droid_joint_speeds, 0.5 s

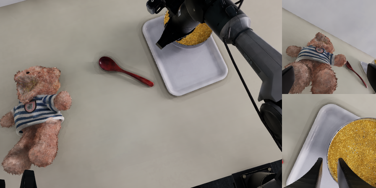R joints 12 116 -93 3 57 -19, 449 -189 127, 23 7 -97, 50 -86 5, 20. L joints 3 -2 1 -35 23 1, 177 260 192, 95 -17 -25, 0 -83 56, 99. Camera 153 -9 798, 22 -7 -97, -27 -96 1

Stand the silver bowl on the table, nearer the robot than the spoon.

[0.01, 0.04, 0.13, 0.00, -0.18, -0.01, 0.81, 0.00, 0.00, 0.00, 0.00, 0.00, 0.00, 0.00]
